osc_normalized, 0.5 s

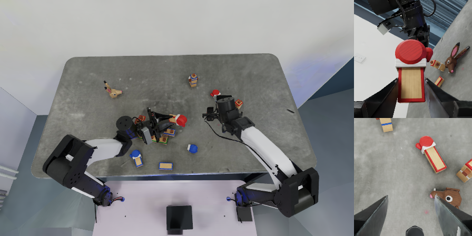R 359 -198 157, 68 6 -73, 4 -100 -4, 55. L 288 13 201, 30 -95 3, -45 -17 -88, 31. Camera -90 -9 918, 48 0 -88, 0 -100 0

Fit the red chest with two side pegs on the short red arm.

[0.182, -0.248, -0.210, -0.087, -0.128, -0.537, -0.27, 0.000, 0.000, 0.000, 0.000, 0.000, 0.000, 1.00]
